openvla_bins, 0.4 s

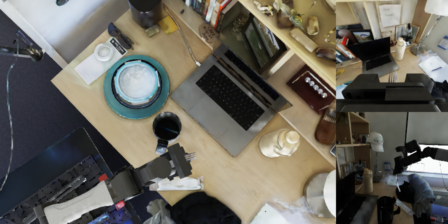R 55 143 1132, 79 -26 56, 40 91 -14, 19. Camera 1454, 0 -16 -99

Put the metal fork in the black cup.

101 65 118 149 159 87 0
